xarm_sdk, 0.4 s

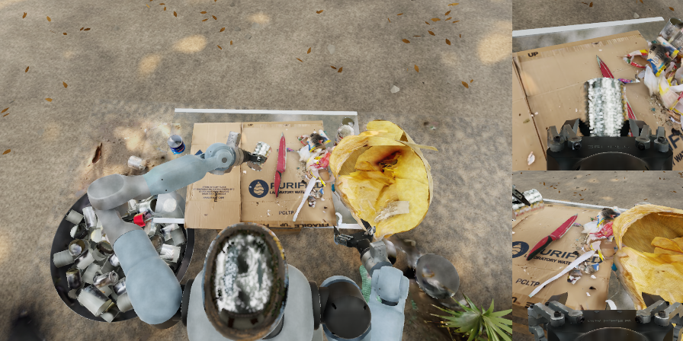R 298 -335 588, 79 19 -59, 25 -97 2, 104. L 584 -2 569, 44 -43 -79, -43 -87 24, 72. Camera -26 -28 1692, 43 3 -90, 2 -100 -2
right.set_servo_cartesian([298.0, -335.5, 588.0, 177.9, -54.0, 16.2])
right.set_gripper_position(850)
left.set_servo_cartesian([583.7, -2.2, 568.6, 162.9, -34.4, -16.3])
left.set_gripper_position(594)

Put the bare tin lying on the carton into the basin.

left.set_servo_cartesian([583.7, 0.8, 582.3, 162.9, -34.7, -16.2])
left.set_gripper_position(255)
